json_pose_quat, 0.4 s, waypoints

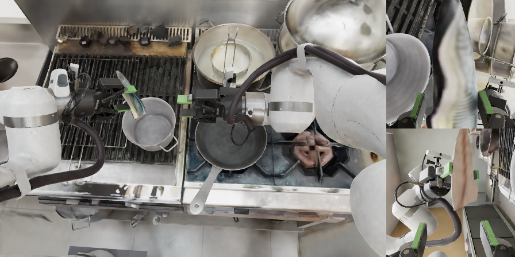R 440 72 287, 0 100 0, 0 0 -100, 63. L 476 228 259, 46 -72 -52, 34 -40 85, 63. Camera 71 -7 928, 43 6 -90, 7 -100 -3
{"right": {"position": [0.440, 0.072, 0.287], "rotation": [0.707, -0.707, -0.002, 0.001], "gripper": 0.063}, "left": {"position": [0.476, 0.228, 0.259], "rotation": [0.473, 0.829, 0.273, 0.120], "gripper": 0.063}}

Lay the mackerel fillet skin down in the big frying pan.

{"right": {"rotation": [0.706, -0.708, -0.001, 0.001], "gripper": 0.062}, "left": {"position": [0.448, 0.172, 0.278], "rotation": [0.596, 0.786, 0.134, 0.088]}}
